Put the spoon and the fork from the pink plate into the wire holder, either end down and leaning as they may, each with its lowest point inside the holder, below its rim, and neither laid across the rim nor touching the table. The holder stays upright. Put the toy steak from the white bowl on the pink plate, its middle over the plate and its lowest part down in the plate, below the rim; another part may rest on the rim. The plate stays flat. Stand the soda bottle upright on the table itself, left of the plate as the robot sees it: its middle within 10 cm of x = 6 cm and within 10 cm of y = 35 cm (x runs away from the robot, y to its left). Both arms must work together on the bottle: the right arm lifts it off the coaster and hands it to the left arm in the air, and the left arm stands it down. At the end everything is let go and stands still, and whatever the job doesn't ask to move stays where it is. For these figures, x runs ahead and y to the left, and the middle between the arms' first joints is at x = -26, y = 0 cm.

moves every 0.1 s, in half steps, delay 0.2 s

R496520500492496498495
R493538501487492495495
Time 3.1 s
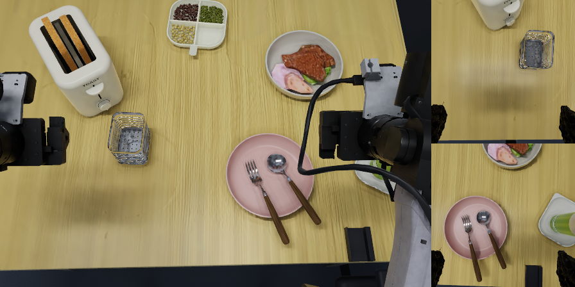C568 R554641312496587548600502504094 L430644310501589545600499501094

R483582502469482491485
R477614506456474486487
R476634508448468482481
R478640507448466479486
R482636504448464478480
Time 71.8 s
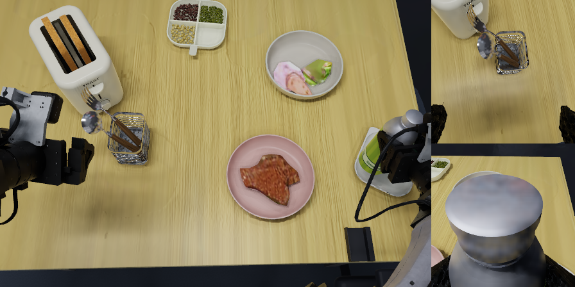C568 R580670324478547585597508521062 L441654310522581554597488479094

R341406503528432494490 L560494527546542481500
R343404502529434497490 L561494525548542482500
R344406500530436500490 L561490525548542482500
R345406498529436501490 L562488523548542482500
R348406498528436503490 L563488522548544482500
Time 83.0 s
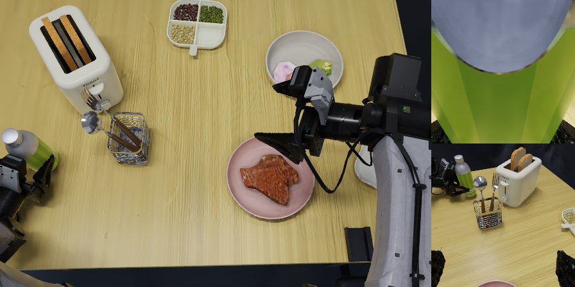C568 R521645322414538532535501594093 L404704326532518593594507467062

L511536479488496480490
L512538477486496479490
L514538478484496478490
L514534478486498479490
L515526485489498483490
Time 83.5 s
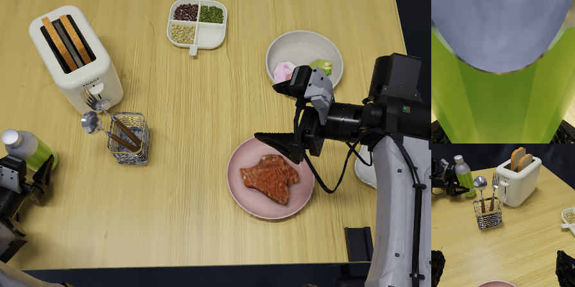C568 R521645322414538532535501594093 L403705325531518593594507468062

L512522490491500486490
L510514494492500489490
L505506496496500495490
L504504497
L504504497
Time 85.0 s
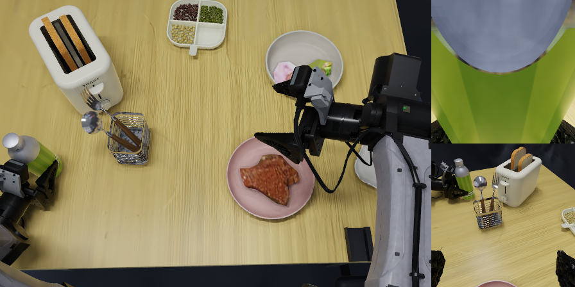C568 R521645322414538532535501594093 L405708324531520593595500468062

L501502498498500499534
L500502500498500499534
L500502500500500500527
L494494503504500505500
L493492505506500505500
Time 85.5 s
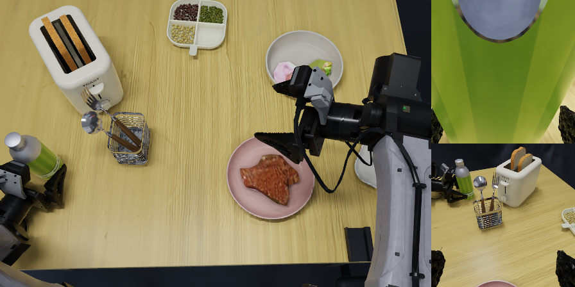C568 R521645322414538532535501594093 L406709323532522592595495468093

L493492505506500505500
L489488492505500507500
L485484477504500505500
L476476447
L475470422
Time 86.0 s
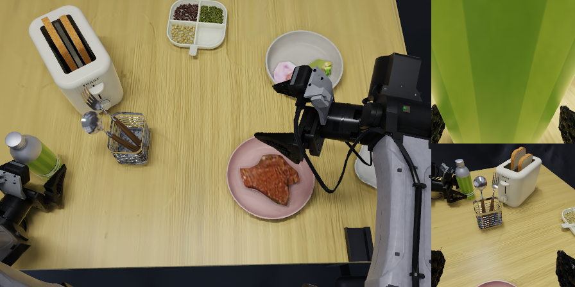C568 R521645322414538532535501594093 L404708322531521593595497469093

L479470406
L486474400500510496500
L500482419499512493500
L515484427499512488500
L524484445500510487500
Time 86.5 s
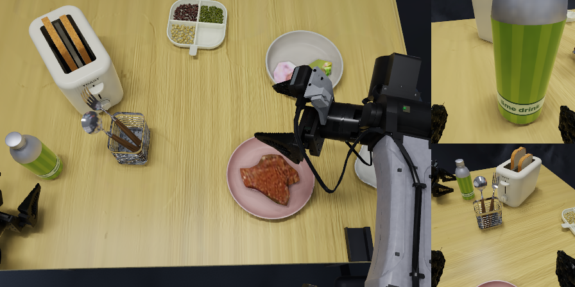C568 R521645322414538532535501594093 L394703307526522594596504472093

L528486463500508487500
L533492479500508482500
L530498491500506482500
L518496496501504485500
L510496498501502485500
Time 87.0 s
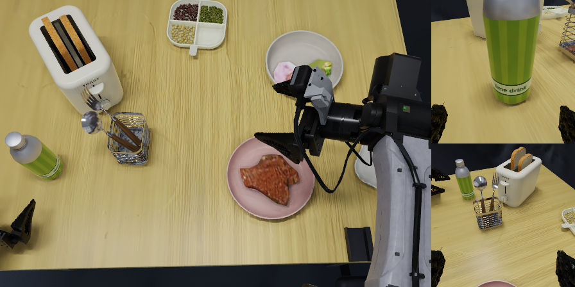C568 R521645322414538532535501594093 L396701301530523593595505468093

L507496499501500485500
L505498498500500487500
L505498498501500489500
L503500499499500493500
hold
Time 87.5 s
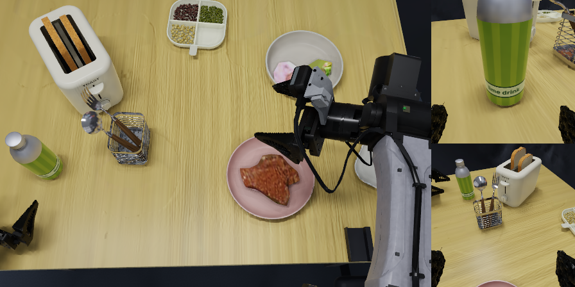C568 R521645322414538532535501594093 L397701301532520593595501467093

hold
hold
hold
hold
hold
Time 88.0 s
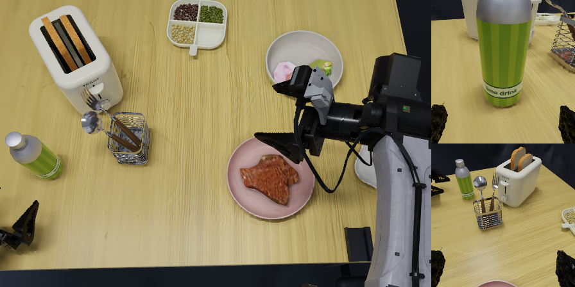C568 R521645322414538532535501594093 L397701301532520593594499467093

hold
hold
hold
hold
hold
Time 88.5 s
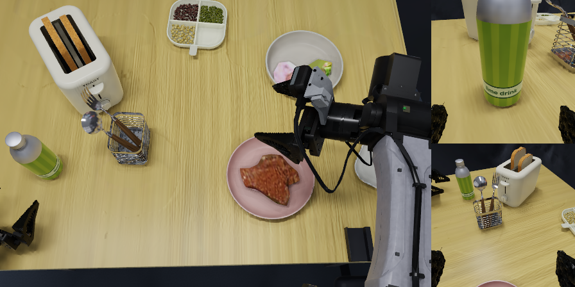C568 R521645322414538532535501594093 L397701300532520593595499467093

hold
hold
hold
hold
hold
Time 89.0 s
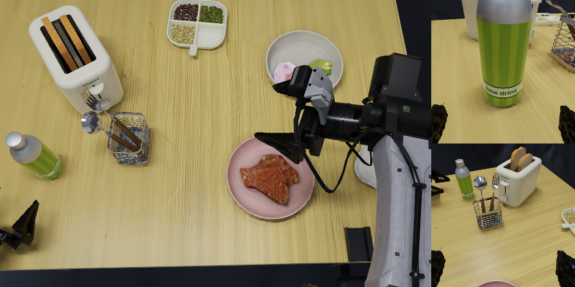C568 R521645322414538532535501594093 L397701300532520593595499467093

done
